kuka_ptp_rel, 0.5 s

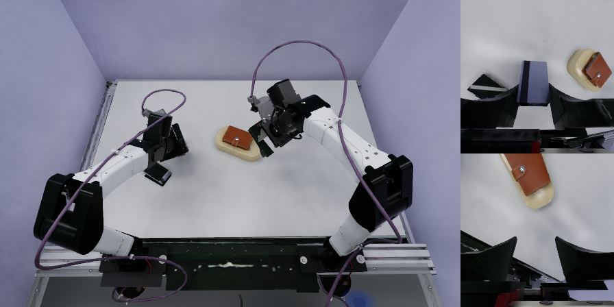R joints 26 98 87 -55 -6 -12, 330 -127 147, 30 27 -91, 64 -77 -2, 85. L joints -16 86 50 -13 -6 -34, 356 197 76, 65 -8 -76, 23 -93 29, 55. Camera -111 11 849, 50 0 -86, 0 -100 0

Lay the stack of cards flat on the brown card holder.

R: PTP_REL {A1 -0.08, A2 -0.33, A3 -0.35, A4 0.21, A5 0.06, A6 0.07}
R: GRIP(86.2)
L: PTP_REL {A1 -3.54, A2 0.96, A3 -4.63, A4 13.81, A5 -1.03, A6 5.87}
L: GRIP(41.7)
